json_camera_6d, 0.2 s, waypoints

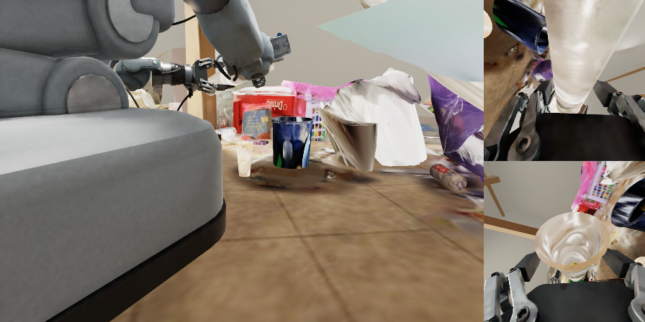R 34 -295 951, 5 -23 97, 31 93 21, 100. L -35 -268 1004, 95 -4 30, -11 -97 23, 68. Camera 323, 0 -97 -25
{"right": {"position": [0.034, -0.295, 0.951], "rotation": [0.950, -0.292, -0.113, 0.310, 0.928, 0.205], "gripper": 0.100}, "left": {"position": [-0.035, -0.268, 1.004], "rotation": [-0.281, 0.254, 0.925, -0.113, -0.966, 0.231], "gripper": 0.068}}

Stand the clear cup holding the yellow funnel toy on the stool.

{"right": {"position": [0.034, -0.293, 0.951], "rotation": [0.949, -0.294, -0.112, 0.311, 0.929, 0.202], "gripper": 0.101}, "left": {"position": [-0.034, -0.269, 1.004], "rotation": [-0.278, 0.253, 0.927, -0.110, -0.967, 0.231], "gripper": 0.064}}
